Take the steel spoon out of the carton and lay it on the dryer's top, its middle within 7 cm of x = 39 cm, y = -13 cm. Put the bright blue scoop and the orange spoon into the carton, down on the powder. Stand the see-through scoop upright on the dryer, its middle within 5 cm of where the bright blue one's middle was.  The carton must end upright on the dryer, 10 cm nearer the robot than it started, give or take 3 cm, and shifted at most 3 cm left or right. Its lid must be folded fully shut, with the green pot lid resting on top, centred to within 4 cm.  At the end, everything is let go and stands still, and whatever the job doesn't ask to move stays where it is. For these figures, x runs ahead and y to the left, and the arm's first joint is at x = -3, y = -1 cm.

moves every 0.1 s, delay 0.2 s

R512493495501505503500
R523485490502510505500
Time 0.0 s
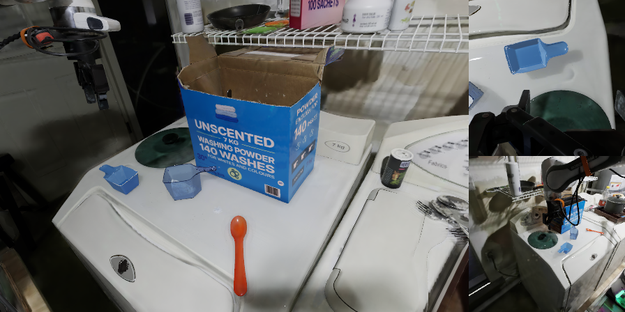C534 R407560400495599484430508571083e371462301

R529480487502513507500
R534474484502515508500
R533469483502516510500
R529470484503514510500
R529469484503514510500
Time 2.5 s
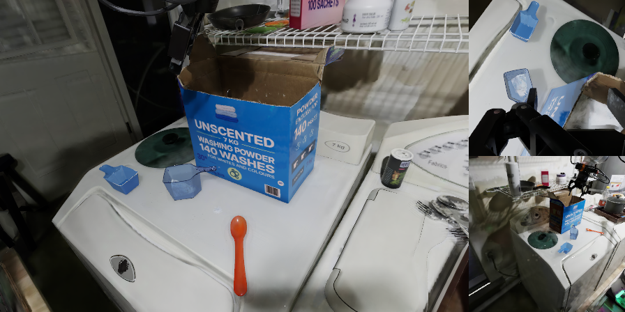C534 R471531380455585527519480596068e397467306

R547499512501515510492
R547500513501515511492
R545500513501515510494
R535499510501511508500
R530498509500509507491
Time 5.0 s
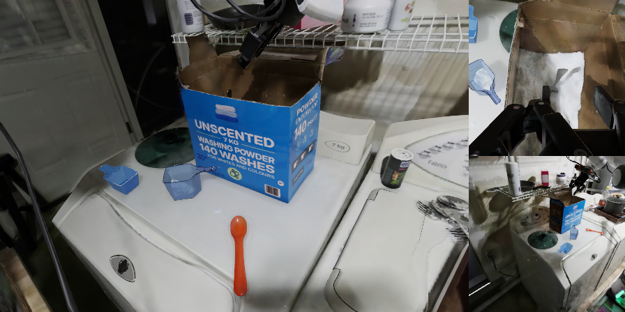C534 R503534387451573548556484581045e424486314

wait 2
R494512506
R489525512
R487530515
R484538520501500499496
R482541521
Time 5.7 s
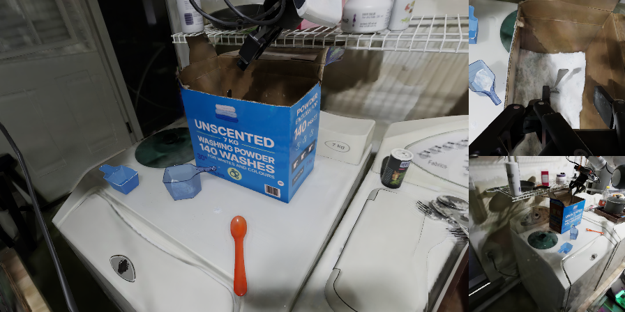C534 R502537389450573547556485581045e424486315

R483536518502500497500
R480535517502499497500
R477533517502499497500
R475531517502499497500
R473529518502499496500
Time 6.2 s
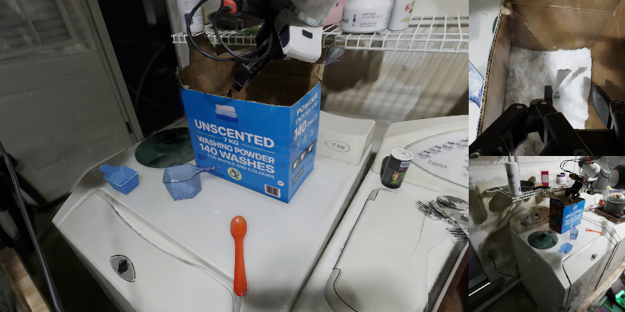C534 R498551396450573547557487581041e423486318

R476523514503499496500
R479517509503499496500
R483510504503499496500
R487506501502499497500
R489503500502499497500
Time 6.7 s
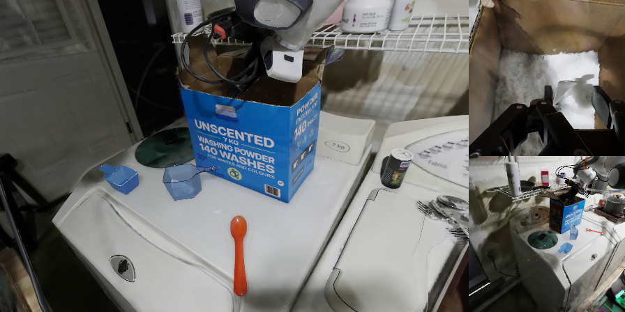C534 R493559402450573547557486581041e420485320

R490503501502499496500
R490502501502499496460
R491502501502499496460
R491502500502499496463
R491502500502499496472
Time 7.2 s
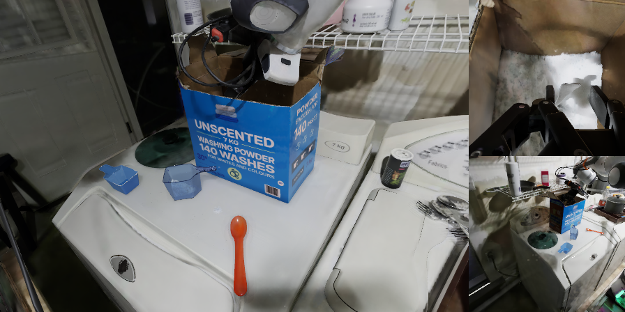C534 R492560402450573547557486581028e419484319

R490503499501499498482
R491504498501499499483
R493505498500499500483
R496506498499499501483
R498505498
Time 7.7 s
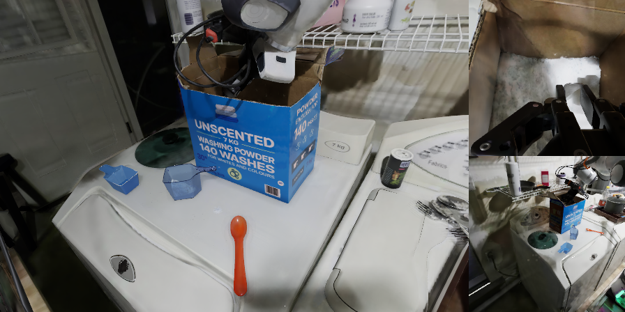C534 R491559402453573549556482581017e417482318

R500504498
R501503499
R502502499
R502488499
R502474499
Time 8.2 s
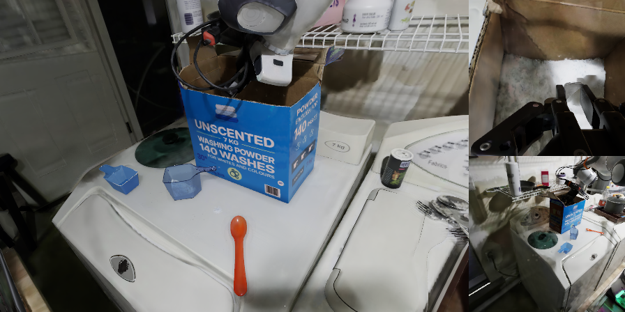C534 R489560402452573549556483581017e416481318

R502460499
R501450498
R502459498
R502473496
R502487496
R502495496498501502490
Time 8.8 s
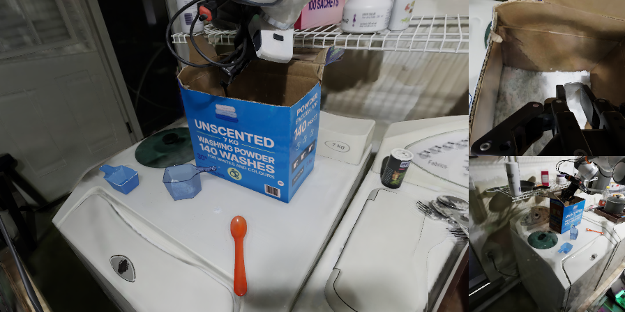C534 R490548403453573549554481582017e415480317

R502497496498501502490
R502497496498501502490
R502497497
R502497499
R502498500
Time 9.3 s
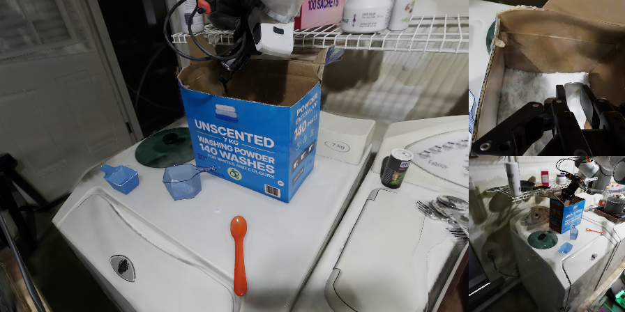C534 R489547402452573548555482581017e415480317

R501500501
R501502502
R501502502
R501502501
hold
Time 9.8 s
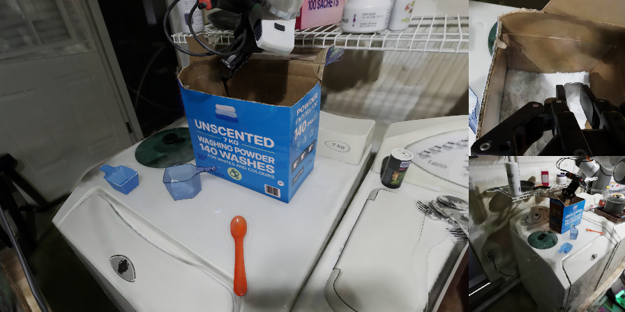C534 R490546402452573548556483581017e416480317

hold
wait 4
R498478498497500495490
R496457495493500490490
R494448495489501484490
R491447495486501480490
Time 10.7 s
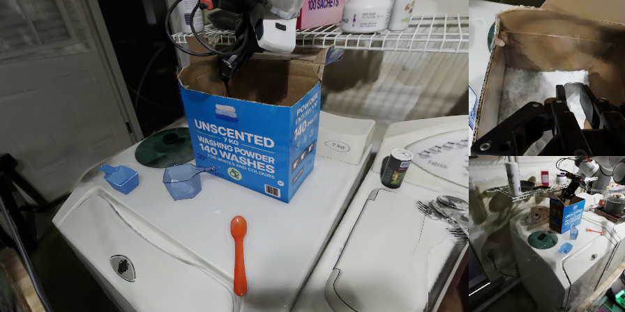C534 R491544401454576546555483582017e414479317

R489455496485501477490
R492465497485501476490
R494473498485501476490
R495478497486501476490
R494480495486501476490
